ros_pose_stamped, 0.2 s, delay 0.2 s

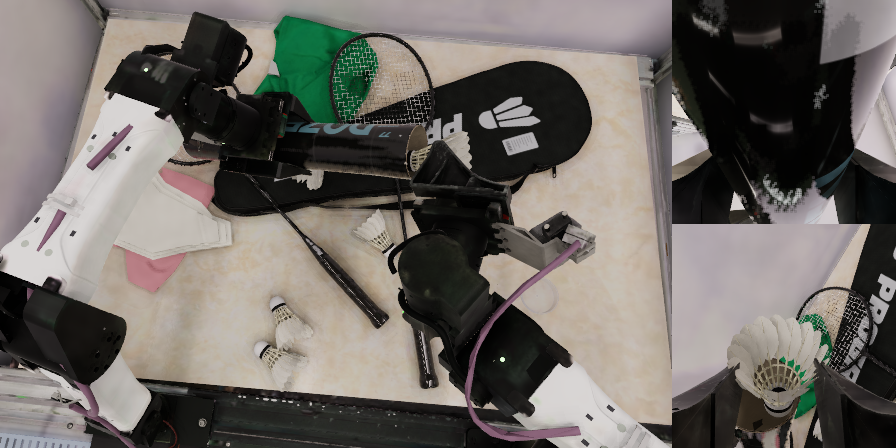R 362 -94 294, 94 -29 -16, -28 -46 -84, 49. L 415 95 187, 16 -48 -86, 97 -8 22, 62. Camera 154 23 771, 25 2 -97, 10 -99 0
right_pose: {position: {x: 0.3617, y: -0.0941, z: 0.2937}, orientation: {x: -0.602, y: 0.466, z: -0.606, w: 0.230}}
right_gripper: {position: 0.0491}
left_pose: {position: {x: 0.4149, y: 0.0952, z: 0.1870}, orientation: {x: 0.729, y: 0.632, z: -0.102, w: 0.241}}
left_gripper: {position: 0.0621}

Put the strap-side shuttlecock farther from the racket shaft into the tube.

right_pose: {position: {x: 0.3687, y: -0.0710, z: 0.2950}, orientation: {x: -0.577, y: 0.488, z: -0.606, w: 0.248}}
right_gripper: {position: 0.0494}
left_pose: {position: {x: 0.4151, y: 0.0956, z: 0.1867}, orientation: {x: 0.730, y: 0.633, z: -0.100, w: 0.240}}
left_gripper: {position: 0.0210}
